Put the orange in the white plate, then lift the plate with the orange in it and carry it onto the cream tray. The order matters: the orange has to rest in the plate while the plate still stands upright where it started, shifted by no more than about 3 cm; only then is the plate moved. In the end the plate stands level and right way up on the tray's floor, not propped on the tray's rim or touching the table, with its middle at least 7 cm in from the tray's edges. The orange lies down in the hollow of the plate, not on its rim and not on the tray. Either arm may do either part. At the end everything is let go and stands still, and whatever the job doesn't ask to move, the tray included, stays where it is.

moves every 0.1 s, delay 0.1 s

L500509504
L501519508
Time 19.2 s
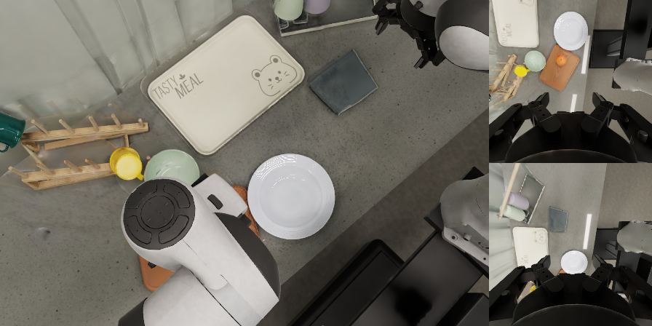C574 R572688359498600500568501427085e653603272 L482690270500600498568498427085e562604186

L502538516
L504557522
L506575529
L508586533
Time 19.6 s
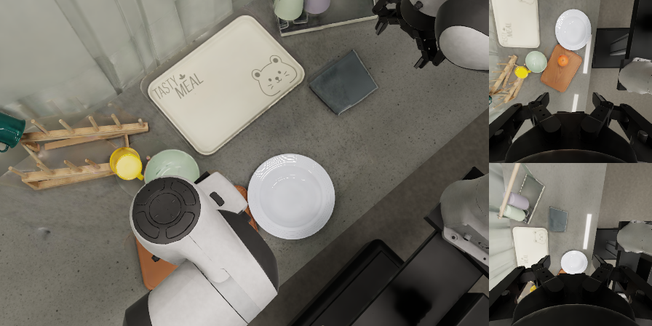C574 R572688359498600500568501427085e653603272 L481698274499600499567500426085e559602189

L508591535500499498500
L507593535
L507594534
L506595533
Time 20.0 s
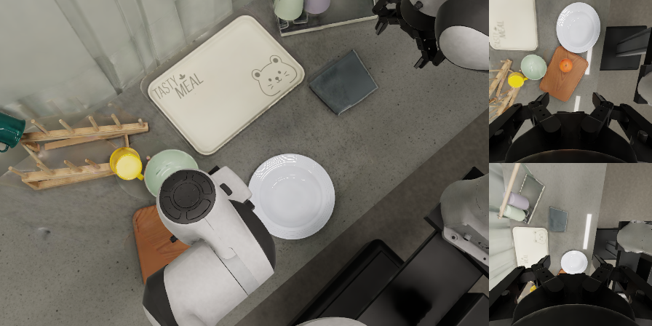C574 R572688359498600500568501427085e653603272 L483722283498600500567501426085e545597205

L506597532500498498500
L505598531
L504594527
L503589524
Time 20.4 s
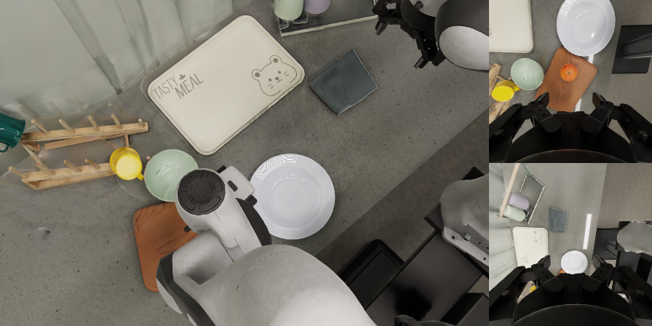C574 R572688359498600500568501427085e653603272 L485748290498600501567502426085e526599227

L501575517
L498561511
L496540507
L496523506
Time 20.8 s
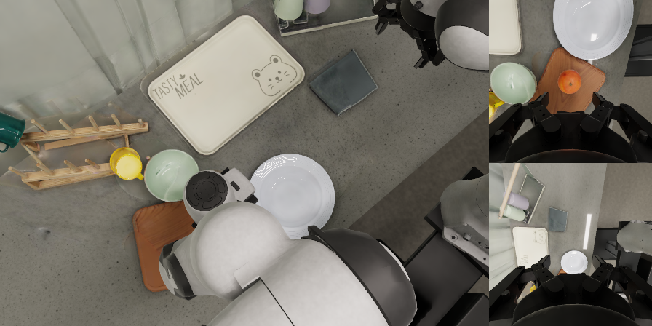C574 R572688359498600500568501427085e653603272 L486768294500600500567500426085e512608246

L497511505
L498505504
L499504503
L500504501
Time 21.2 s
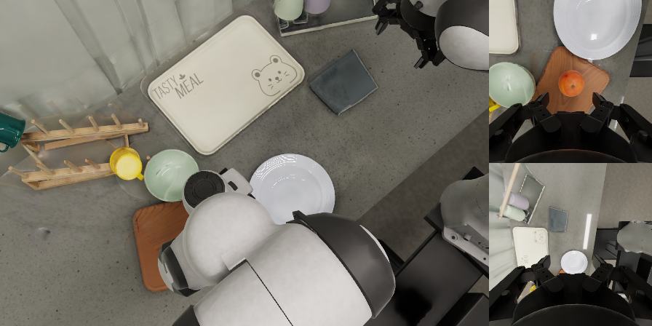C574 R572688359498600500568501427085e653603272 L485771295500600500568500426085e509611250

L500504501
L500504501
L500504500
L500502500
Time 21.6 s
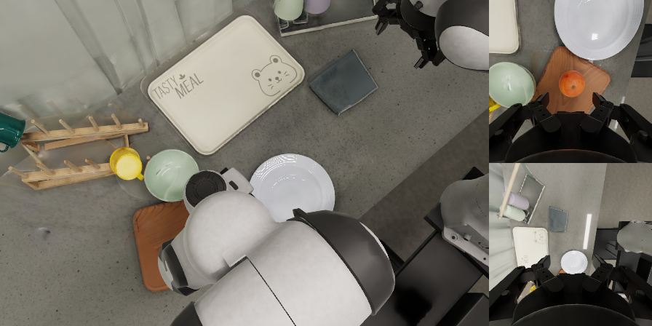C574 R572688359498600500568501427085e653603272 L485772295500600500568500427085e509611250

hold
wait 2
L500507501
L501515500
L503528501
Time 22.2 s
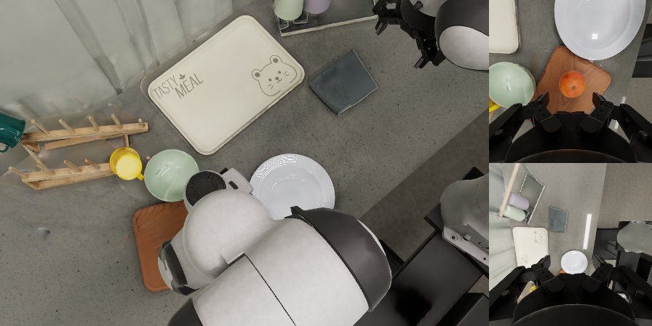C574 R572688359498600500568501427085e653603272 L485773295500600500568500427085e509613252

L504539501
L504542502
L503541502
L502536503
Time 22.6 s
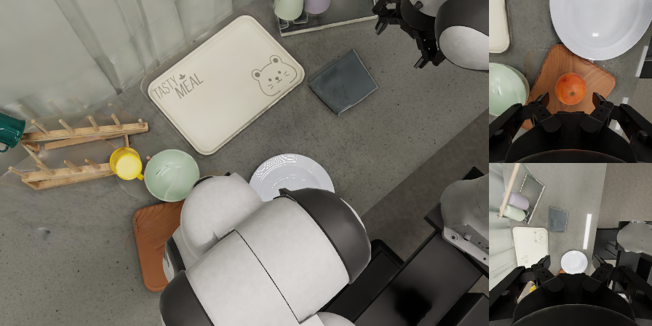C574 R572688359498600500568501427085e653603272 L486782295500600500568500427085e506619258

L500531503
L499520503
L499511503
L498504503
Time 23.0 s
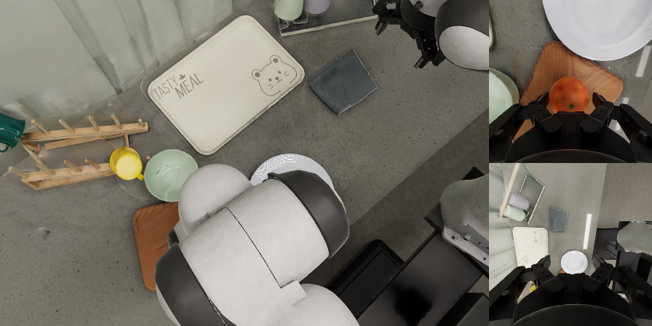C574 R572688359498600500568501427085e653603272 L487790295500600500568500427085e503626265

L498500502
L499499502
hold
hold
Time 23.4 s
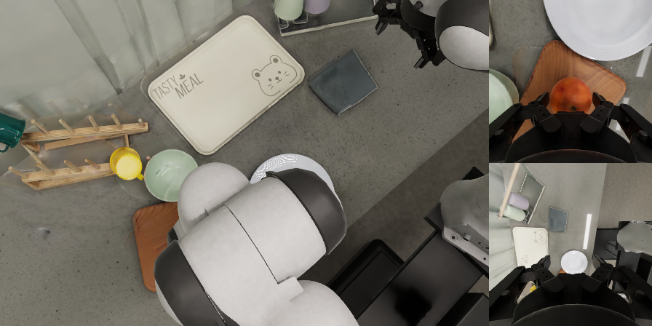C574 R572688359498600500568501427085e653603272 L487791296500600500568500427085e503627266

L500499500500500500460
L500499500500500500460
L500499500500500500460
L500499500500500500460
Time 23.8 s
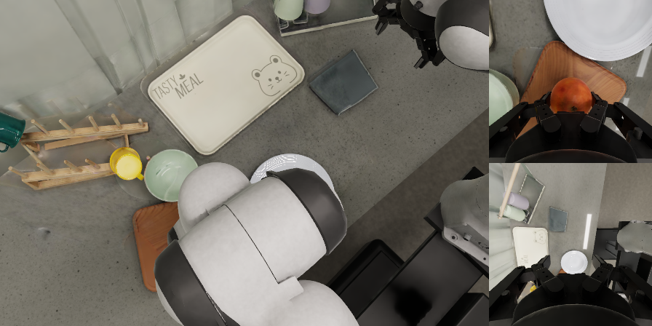C574 R572688359498600500568501427085e653603272 L487791296500600500568500427070e503627266

L500499500500500500460
L500499500500500500460
L500491500500500500460
L500484500500500500460
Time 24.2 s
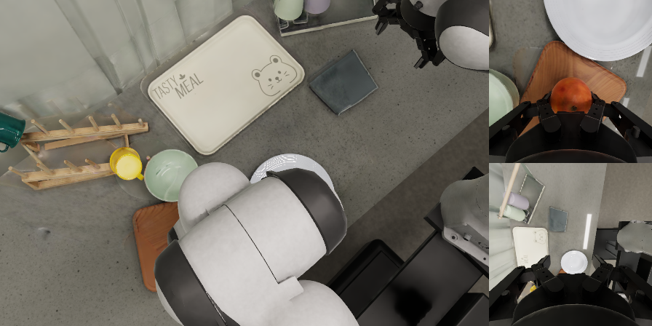C574 R572688359498600500568501427085e653603272 L487791296500600500568500427066e503627265

L504471501
L508460501
L513457500
L517458499
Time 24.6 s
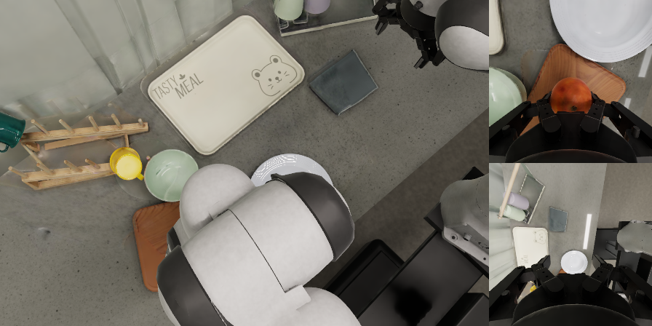C574 R572688359498600500568501427085e653603272 L486786298499600501568502426066e505623263

L515469497
L513480494
L509489492498499498490
L508494492498499498490
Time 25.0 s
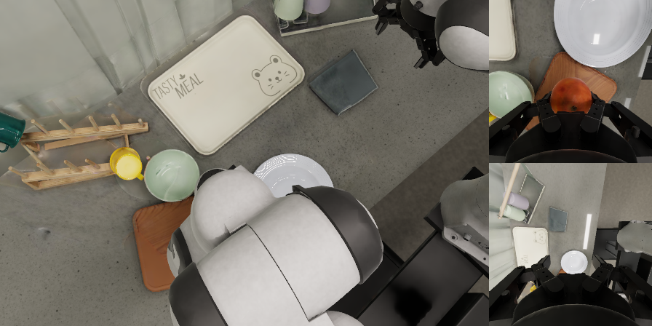C574 R572688359498600500568501427085e653603272 L488778299499600502567502426066e509617258

L507495493498499498490
L506495494
L504495495
L502495497
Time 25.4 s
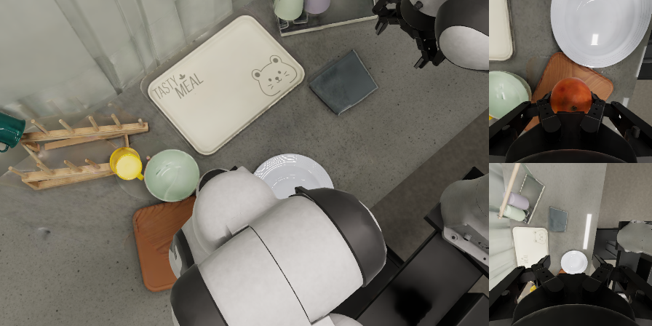C574 R572688359498600500568501427085e653603272 L490778298500600500568501427066e509616258

L500496497
L499498498
hold
hold
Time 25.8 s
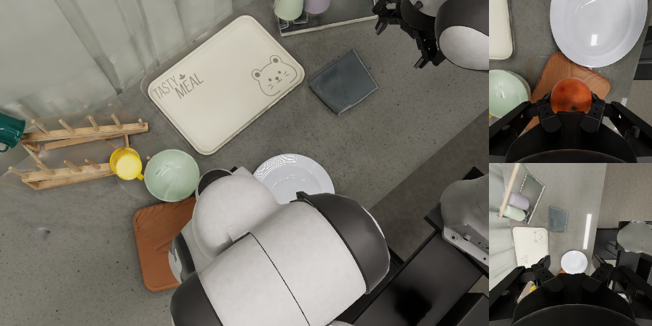C574 R572688359498600500568501427085e653603272 L490777297500600500569500427066e509615256

L500502501
L500502501
L500502501
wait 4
R497506501498503501460 L507498504
R494512503497506503460 L514495507
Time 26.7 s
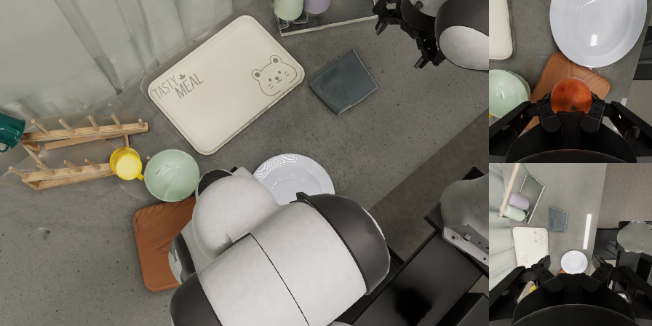C574 R572688359498600500568501427083e653603273 L490777297500600500568500427066e510615256

R488526506493513506460 L529491514
R483538510490519508464 L541487519
R480553512487525509474 L554485524
R478563513484528509484 L562484526
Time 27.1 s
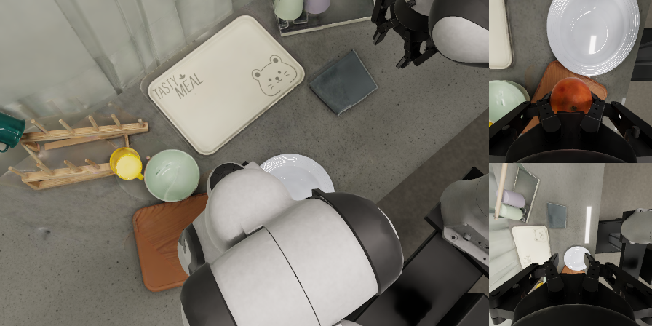C574 R568693360492600495559501420048e650601276 L498776301501600500567500426066e514614257

R478569510481530509493 L565488526
R479571508480531508500 L565493525499498501490
R481572505479531506500 L559508523
R482572501478531505500 L552522523
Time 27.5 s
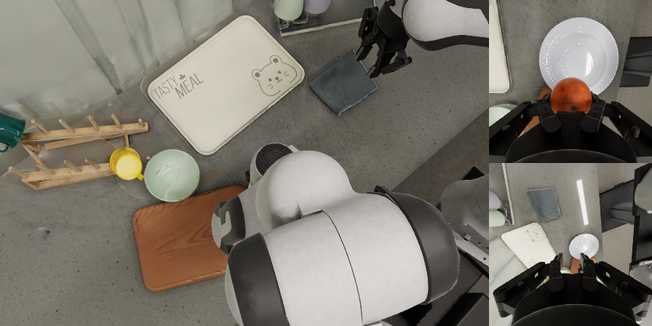C574 R562711362477595480535489407036e640597290 L518774308501600500567499425066e525613260

R484572497477530503500 L535537519
R487573495477528503500 L520550515
R490573493477526502500 L505550511
R492572493476524501500 L497547509501498502490
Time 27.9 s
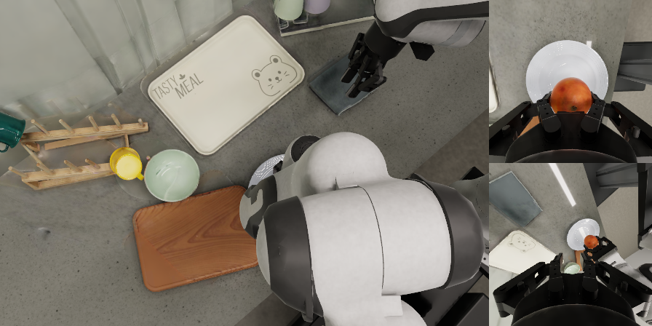C574 R557731359462586466506466406036e626597306 L532780312501600498566498425066e532618267

R494572491475523499500 L494538508502498502490
R495571488473522499500 L494531509502498502490
R496570484472521499500 L496521509502498502490
R498569482471520500500 L496513509502499502490
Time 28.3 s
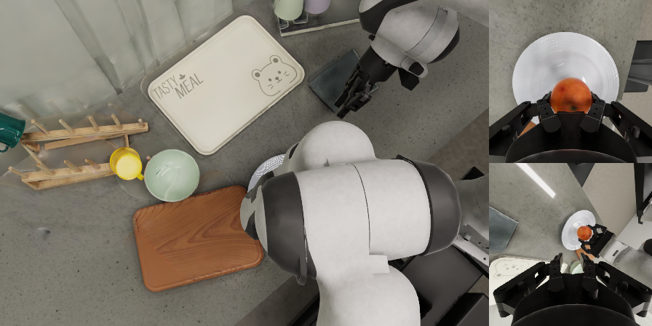C574 R556750353452576456483443420036e610603323 L532791312501600497567497426066e532627275

R501569480470519500500 L497507509503499502490
R502568478469519499500 L497504508503499502490
R501564477470517499500 L497503507503498502490
R500559477472515499500 L497504506502498502490
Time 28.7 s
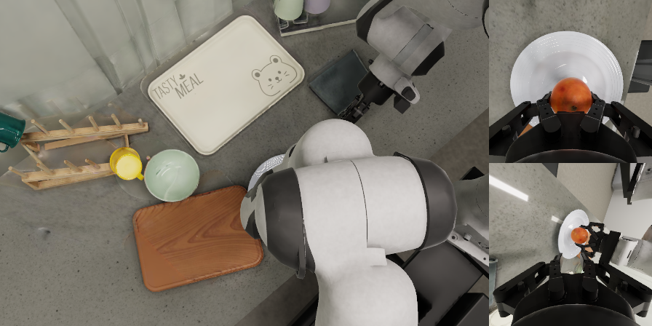C574 R557768346443562446468423445036e597616340 L532792313501600498567498426066e532629276

R499550481480510499500 L497504504
R498543484488506500500 L499504503
R495528491494503501500 L500502502
R493514496497502502500 L500501501
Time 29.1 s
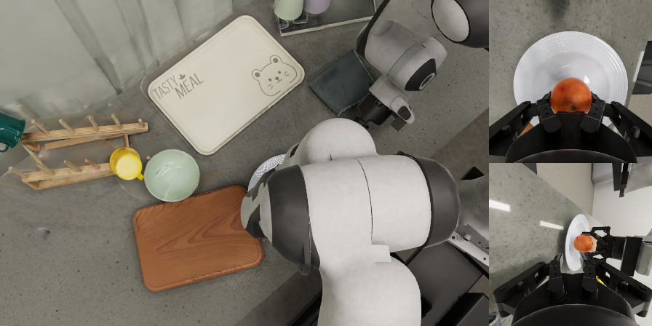C574 R560782339439552441462415464036e591632353 L531793314499600499568500427066e533629277

R493505500498501502500
R494500502499502502500
R495499502
R496499500
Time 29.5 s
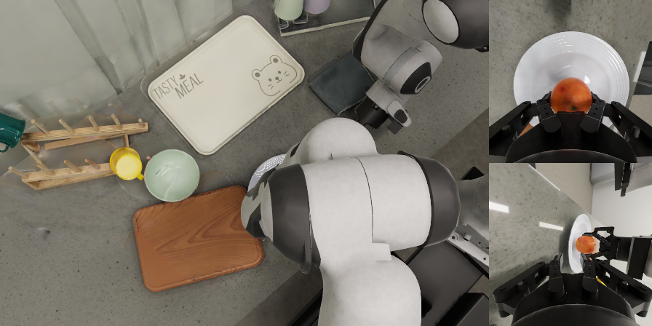C574 R559785339438552441462414465036e589635354 L531793314499600499568500427066e533630277

R497500500
hold
hold
hold
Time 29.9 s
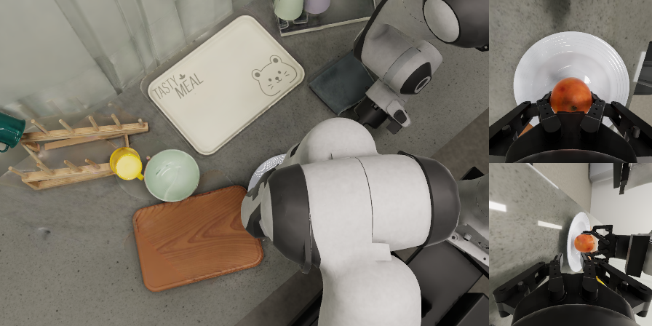C574 R558784339437550441463414466036e590635355 L531793314499600499568500427066e533630277

L500499499500500500519
L500499499500500500519
R497505497500499502500 L500499499500500500519
R494510494499499503500 L500499499500500500512
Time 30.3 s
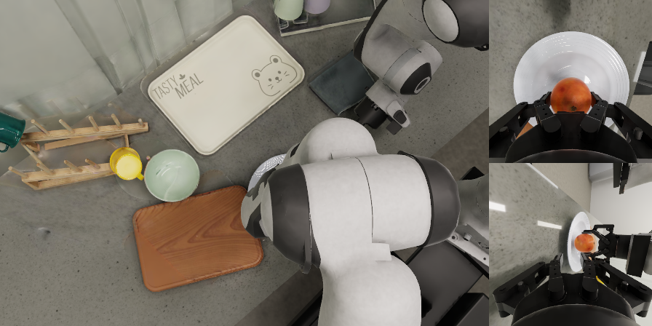C574 R558785339437550441463413467036e590636355 L531793314499600499568500427077e533630277

R490516491498499503500 L500488499
R489520489497499504500 L500478499
R487520487497499504500 L499456498
R486519486497500504500 L498437495
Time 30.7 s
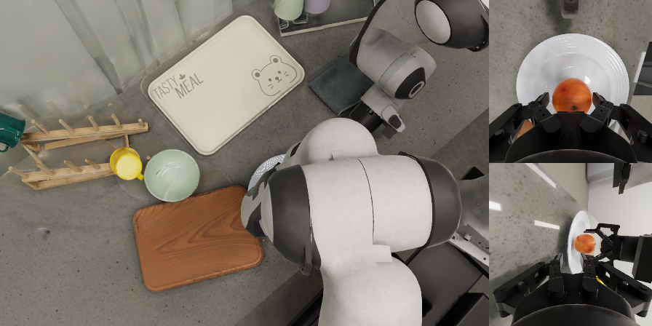C574 R554788336435547440466412468036e588640357 L531792315499600500568501427085e533628275

R487514488498500503500 L492418488
R488510489 L486405481
R490506491 L474402470
R490503492 L465404461
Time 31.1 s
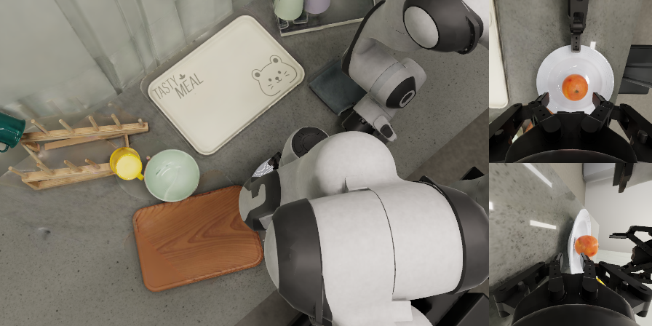C574 R550792332434543439468410471036e586646359 L529772316499600500569501428085e533614261

R491503491 L455412452499503499500
R491503491 L450421447499503499500
R495504493 L450431446499503499500
R499504495502498498500 L453439448499503499500
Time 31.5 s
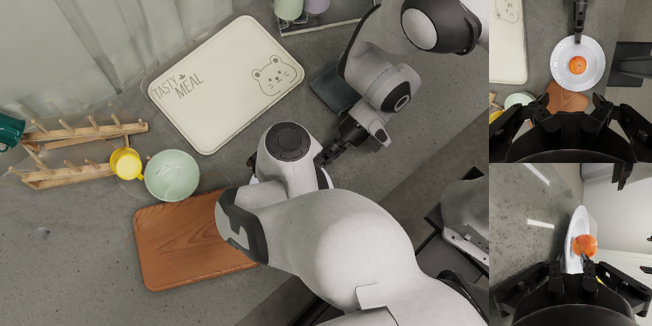C574 R546792329432541439470409472036e585647359 L515748308499600500570501428085e532600235

R502505498502498497500 L464452456499503499500
R503505499502498497500 L473463464499503500500
R503505499503498497500 L485477474499504500500
R503505499502498497500 L494488481498504501500
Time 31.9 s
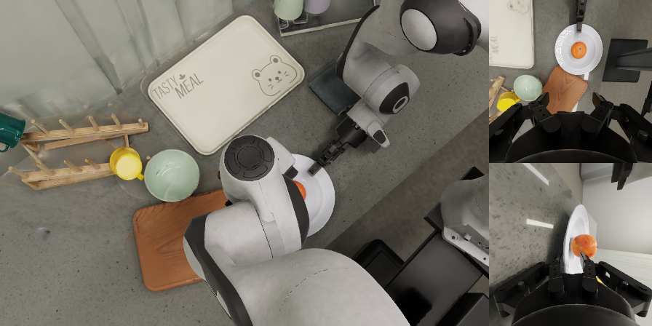C574 R546792329432541439470409472036e585647359 L502734298500600501571501429085e534596215

R503504499502498498500 L498496486498504501500
R502502499 L499499488498504501500
R502501500 L499500489498504501500
R502500501 L498499490498504501500
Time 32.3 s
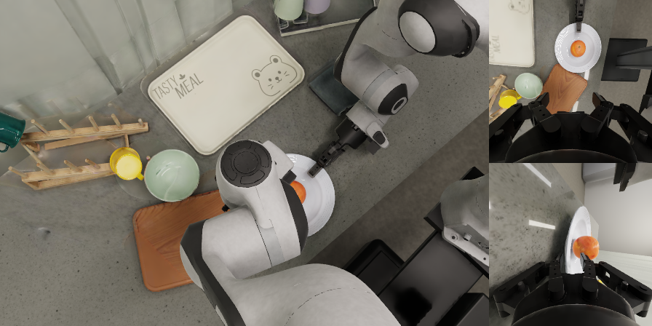C574 R546793328434543438469410471036e584647358 L502732296500600501570501429085e534596211

R501499502 L498498492498503500500
R501499502 L498498494
R501499502 L499498497
hold
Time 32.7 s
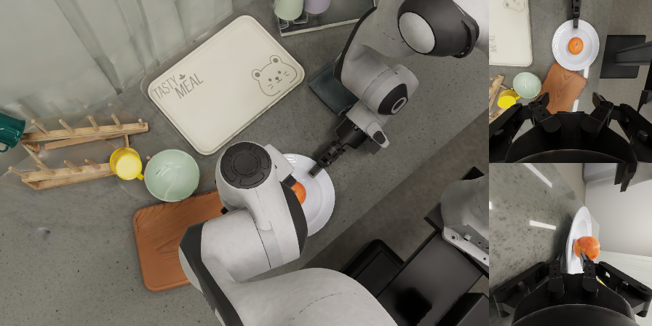C574 R546794328434543438468410470036e584647358 L501732294500600499568500427085e535596210

hold
hold
R499498499
R499498499
R499498499500500500464
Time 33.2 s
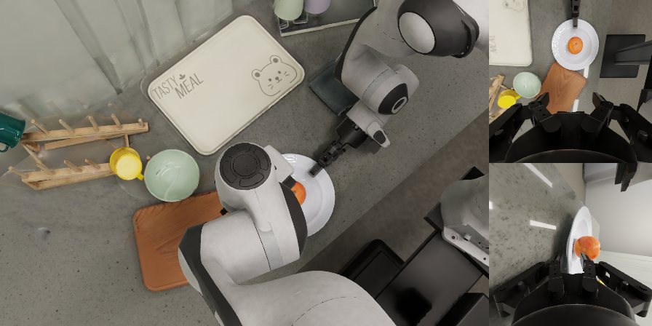C574 R547794329434544438468410470036e584647358 L501732294500600499568500426085e535596209

R499498500500500500464
R499498500500500500466
R500498500500500500476
R500498500500501500486
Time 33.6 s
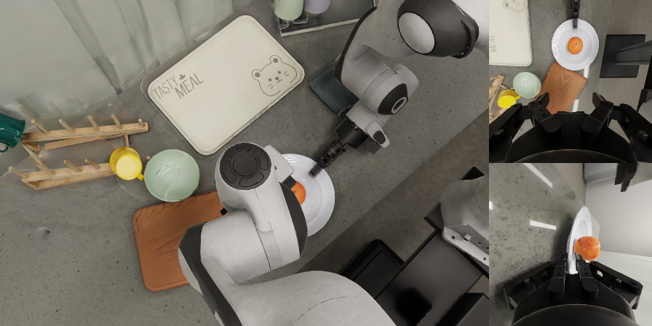C574 R546794329434543438469410470011e584647358 L501732294500600499568500426085e535596209

R501499500500500500493
R501493500499501500493
R501487500499501501493
R500477502498501502493
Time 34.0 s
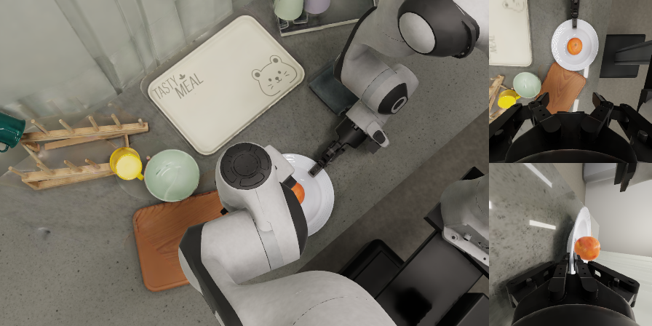C574 R546793329434543438469410470007e584646358 L501732294500600499568500426085e535596209

R499468503497501503493
R498466506496501503493
R497465506494501503493
R498471504494500503493
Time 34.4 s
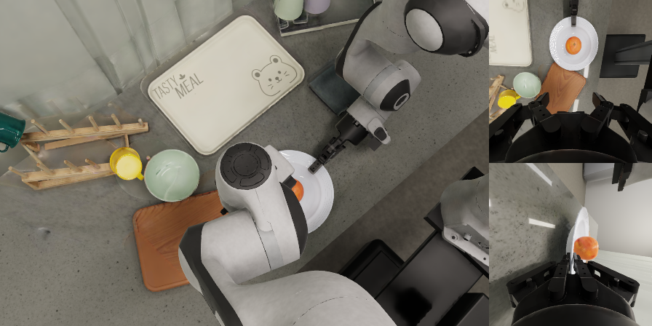C574 R545788330433543439470410469006e585643356 L501732294500600499568500426085e535596209

R500478501494500502493
R502484498495500501493
R503488497495500501493
R503489496495500501493
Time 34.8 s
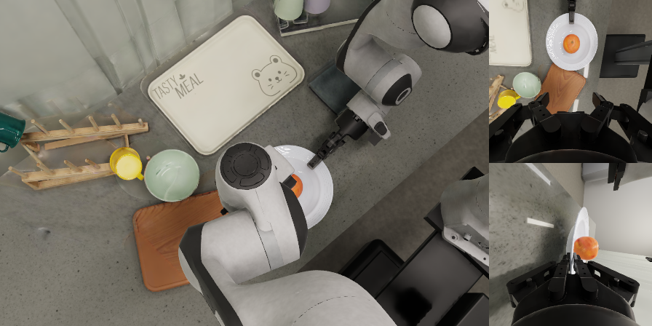C574 R545785332433542439471409470006e587640356 L502732294500600499568500426085e535596209

R502489497495500501493
R502490499496501501493
R501492500
R500495500
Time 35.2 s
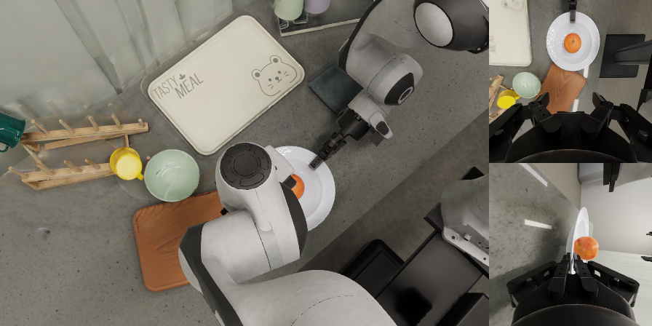C574 R545783331433539437471408473006e587639356 L502732294500600499568499426085e535596209

R499498500
hold
R499501499
R499501499
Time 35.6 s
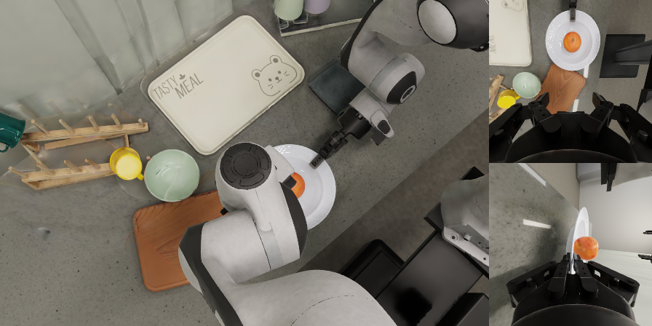C574 R545781331432538437472408474006e588638356 L501732294500600499568499426085e535596209

R499501499
R499501499
R499501499
R499502499
R499502499
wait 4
R495500507500502500493
R491498514500504500493
R482495528500508500493
R474492540500512501493
R465490554500517501493
